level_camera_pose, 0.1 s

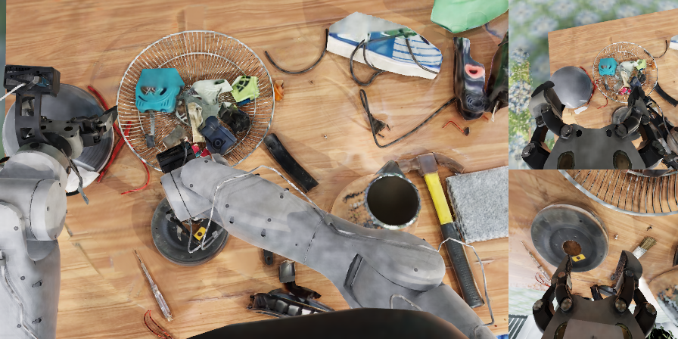R -90 999 209, -3 100 7, 89 0 45, 83. L -293 771 331, 1 58 81, 100 1 -3, 120. Camera 1056, 0 96 28, 100 0 0
R478750302497600507589500545083 L427693333501558581600501497120

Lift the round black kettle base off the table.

R477750302497600507589500545084
